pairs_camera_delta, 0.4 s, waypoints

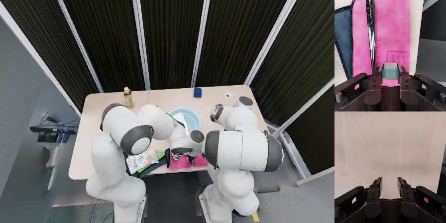R 385 130 1162, -1 56 83, 10 83 -56, 30. L 146 300 1160, -1 55 84, 9 83 -54, 24. Camera 1186, -1 -56 -83

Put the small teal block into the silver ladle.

R: position x=+6 y=-8 z=-1 rotation rx=+0.0 ry=+0.5 rz=-0.7 grip=-1 | L: position x=+2 y=+9 z=+11 rotation rx=-1.1 ry=+0.1 rz=-1.3 grip=-23
